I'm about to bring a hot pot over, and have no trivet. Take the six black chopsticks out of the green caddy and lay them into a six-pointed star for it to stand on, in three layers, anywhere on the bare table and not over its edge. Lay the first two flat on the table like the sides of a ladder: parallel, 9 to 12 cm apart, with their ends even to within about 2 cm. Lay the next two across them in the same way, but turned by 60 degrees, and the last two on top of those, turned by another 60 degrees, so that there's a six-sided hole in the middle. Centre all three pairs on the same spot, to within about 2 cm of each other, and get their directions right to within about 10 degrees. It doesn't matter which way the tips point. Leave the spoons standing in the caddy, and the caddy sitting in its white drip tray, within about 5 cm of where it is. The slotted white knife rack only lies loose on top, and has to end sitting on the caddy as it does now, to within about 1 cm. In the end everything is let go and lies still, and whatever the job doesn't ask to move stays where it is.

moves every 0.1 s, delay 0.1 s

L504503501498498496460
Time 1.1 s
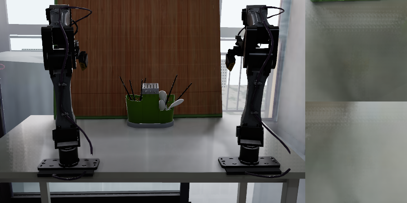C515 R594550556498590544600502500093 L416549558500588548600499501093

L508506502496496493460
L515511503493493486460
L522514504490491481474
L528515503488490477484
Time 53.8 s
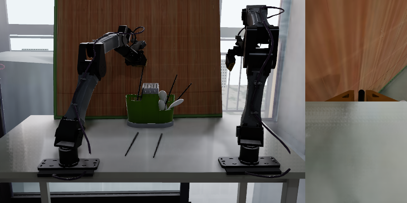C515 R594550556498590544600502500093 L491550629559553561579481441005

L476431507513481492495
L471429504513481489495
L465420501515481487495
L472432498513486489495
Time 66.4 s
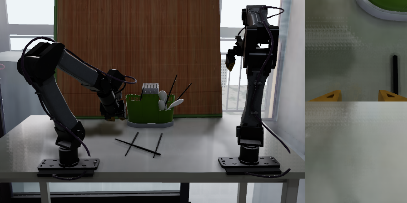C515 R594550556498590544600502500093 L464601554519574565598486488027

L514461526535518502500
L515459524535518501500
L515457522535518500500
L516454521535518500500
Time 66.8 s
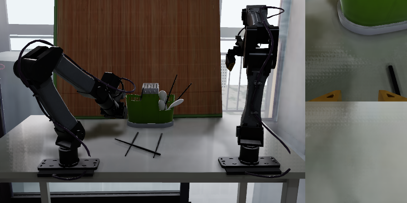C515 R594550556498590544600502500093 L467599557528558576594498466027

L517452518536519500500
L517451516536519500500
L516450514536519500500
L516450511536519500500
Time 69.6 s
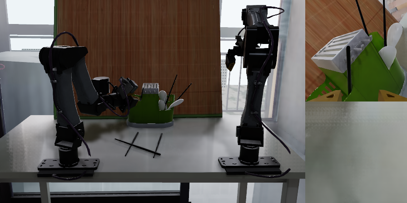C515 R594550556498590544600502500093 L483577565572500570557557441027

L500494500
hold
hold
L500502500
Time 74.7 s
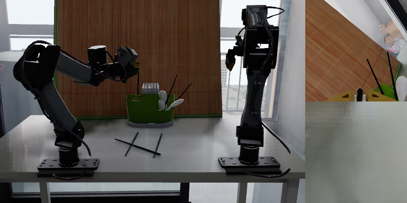C515 R594550556498590544600502500093 L488539554584492554546564439005

L519491450491510523495
L512503465492506519495
L500513484493500514495
L493522497493497510495
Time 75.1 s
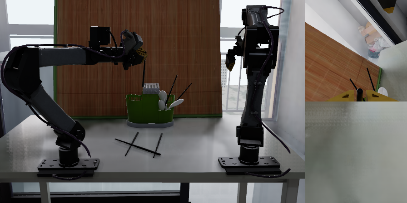C515 R594550556498590544600502500093 L495533542589508544528568432005

L493516500495497506495
L494506499498498503495
L495500499
L496498498
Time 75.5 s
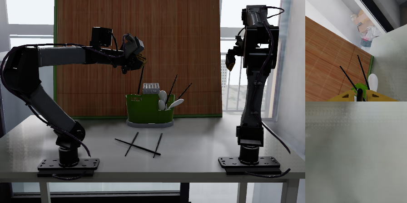C515 R594550556498590544600502500093 L494538542588516545525566429005

L497495498
L497493498
L498495499
L499497500
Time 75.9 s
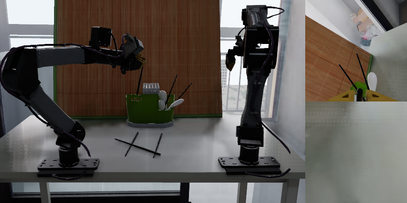C515 R594550556498590544600502500093 L493537541588515545525566429005

L500498501
L500498501
hold
hold
hold
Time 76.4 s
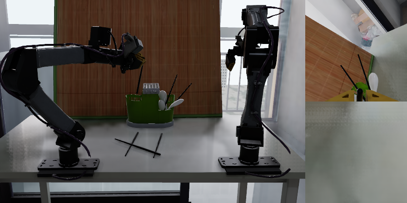C515 R594550556498590544600502500093 L493537541588515546525567430005

hold
L505500495500501504495
L509500490499502508495
L515508486498503515495
L520522485495504522495
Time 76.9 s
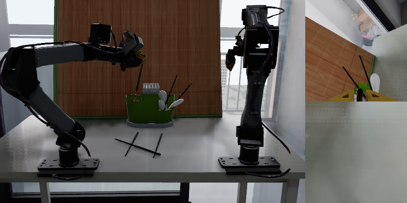C515 R594550556498590544600502500093 L495533539588516545522569431005

L521540489493503527495
L518550492492502530495
L515556494492501531495
L513554494493501531495
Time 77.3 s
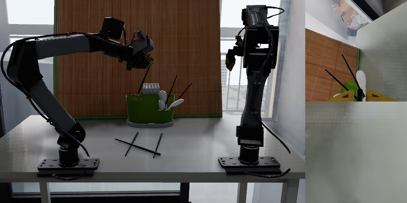C515 R594550556498590544600502500093 L503541536583539539502568427005

L512553494493501531495
L511553494494502530495
L510553493494502530495
L509554492494502530495
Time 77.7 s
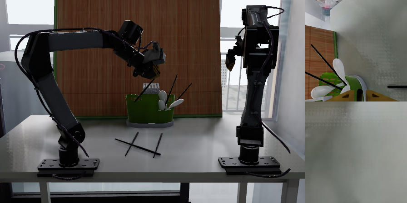C515 R594550556498590544600502500093 L508554535570562535483562423005

L509553492494503531495
L508553492494503531495
L506554491494503531495
L505555489494503531495
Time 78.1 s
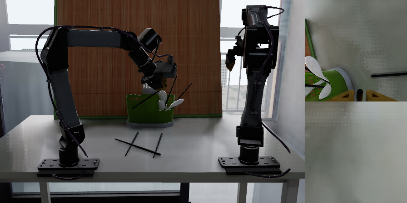C515 R594550556498590544600502500093 L514567534552580530466551421005

L503555488494503531495
L502555488494503532495
L500556487495504532495
L498556486495504533495
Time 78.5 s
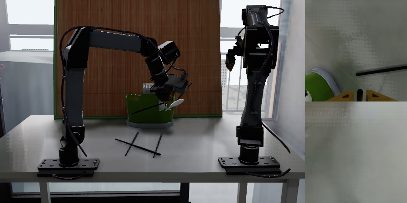C515 R594550556498590544600502500093 L520581533531592525453538420005

L492543487495503525495
L490542487495503525495
L490543487495502527495
L492539487496503524495
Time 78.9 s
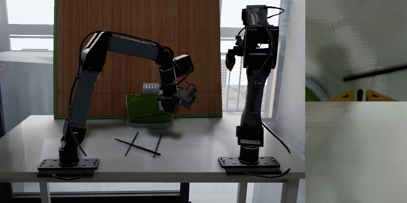C515 R594550556498590544600502500093 L522590532516596522446527421005

L490547484495503526495
L484548483495502527495
L487546485496502526495
L485545486496501523495
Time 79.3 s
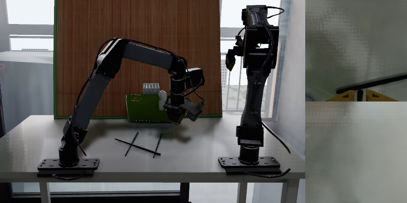C515 R594550556498590544600502500093 L525601531501598520440517422005

L481539486496501520495
L480532488497500517495
L482527488498501515495
L483526488498501514495
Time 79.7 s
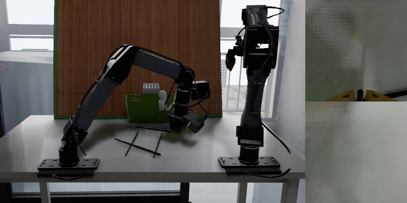C515 R594550556498590544600502500093 L525611530492598519438510422005

L483525488498501513495
L484525488498500512495
L484525489498500512495
L485526489498500512495
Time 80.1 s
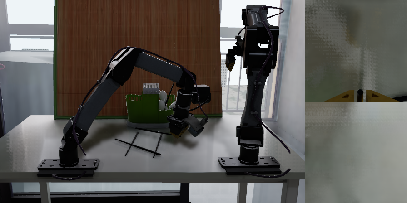C515 R594550556498590544600502500093 L525613530489598519437508422005

L485527489497501512495
L485523489498501512495
L485520489498501511495
L486517489498501510495
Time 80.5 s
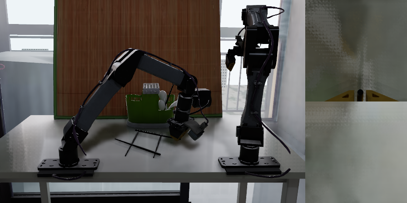C515 R594550556498590544600502500093 L525616530487597518437506422005

L486515489498501510495
L486515489498501510495
L486515489498501510495
L486514490498500509495
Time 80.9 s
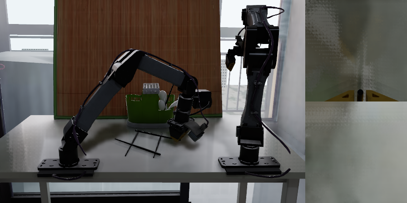C515 R594550556498590544600502500093 L525617529486597518437505423005

L486508493498500507495
L488505495498499505495
L490504495498499504495
L492502496498499503495
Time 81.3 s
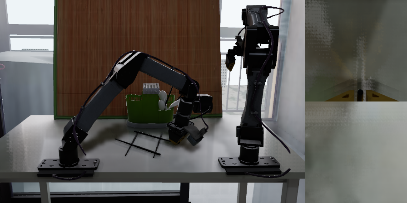C515 R594550556498590544600502500093 L523620528481596518436502423005

L495501497
L497501498
hold
hold
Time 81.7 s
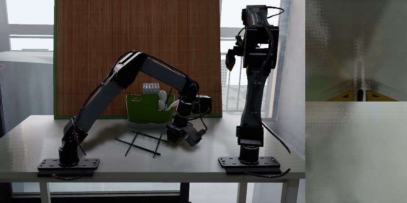C515 R594550556498590544600502500093 L521620527479596518437500423005

hold
hold
L501498500500500500523
L501497500500500500523
L501490500500501500517
